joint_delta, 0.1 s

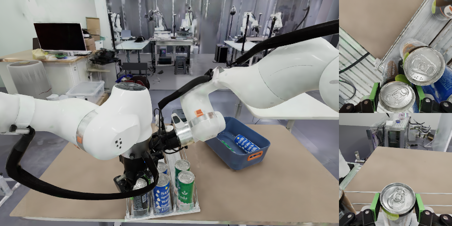R joints 23 21 20 -118 95 131 -136, 409 152 115, -15 92 -35, 99 16 0, 53. L joints -10 -35 -41 -153 -24 123 -79, 241 122 110, 4 4 -100, 73 -69 0, 54. Camera -152 17 590, 88 2 -47, 3 -100 0

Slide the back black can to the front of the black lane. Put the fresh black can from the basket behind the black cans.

R501469505475508499506527 L500497502499499499502515
